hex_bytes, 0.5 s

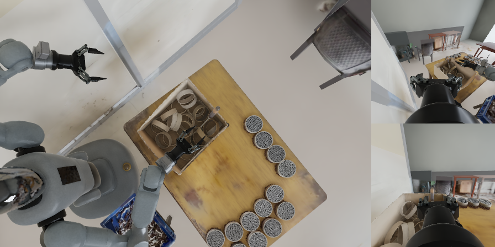R 60 1159 125, 70 24 67, 69 1 -73, 61. L -314 951 357, 80 59 10, 13 0 -99, 101. Camera 1391, 0 99 14, 100 0 0

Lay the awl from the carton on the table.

8127119E98137CF7ED673800800800800800800000
